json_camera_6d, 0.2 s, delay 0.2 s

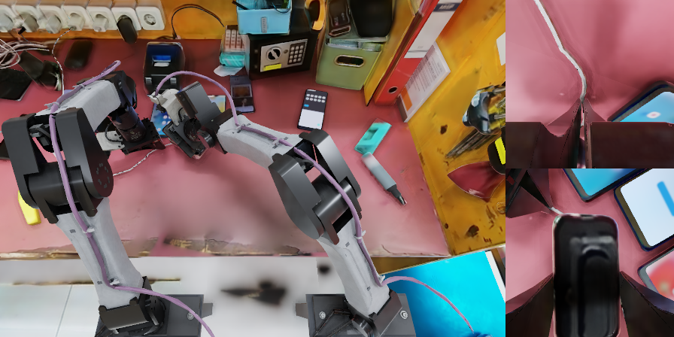R -183 -78 734, -63 -5 77, 53 -75 39, 54. L -273 -63 761, 0 46 89, -46 -79 41, 2. Camera 660, 0 -46 -89
{"right": {"position": [-0.183, -0.078, 0.734], "rotation": [-0.560, -0.657, -0.505, 0.534, -0.752, 0.386], "gripper": 0.054}, "left": {"position": [-0.273, -0.063, 0.761], "rotation": [-0.890, 0.407, -0.208, -0.457, -0.788, 0.414], "gripper": 0.002}}

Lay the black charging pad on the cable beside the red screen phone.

{"right": {"position": [-0.185, -0.076, 0.749], "rotation": [-0.554, -0.669, -0.496, 0.545, -0.742, 0.392], "gripper": 0.044}, "left": {"position": [-0.273, -0.063, 0.761], "rotation": [-0.889, 0.408, -0.207, -0.458, -0.787, 0.414], "gripper": 0.000}}
